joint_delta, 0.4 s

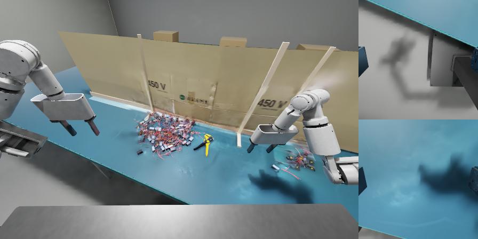R joints -48 56 78 -102 47 131 22, 418 -424 208, 5 0 -100, 0 -100 0, 94. L joints -154 -65 129 -104 -73 132 -62, 415 414 361, -2 0 -100, 1 -100 0, 94. Torso joints 255. Base. Camera 57 2 768, 73 -1 -68, -1 -100 0

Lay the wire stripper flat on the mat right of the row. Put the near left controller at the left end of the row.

B519497512
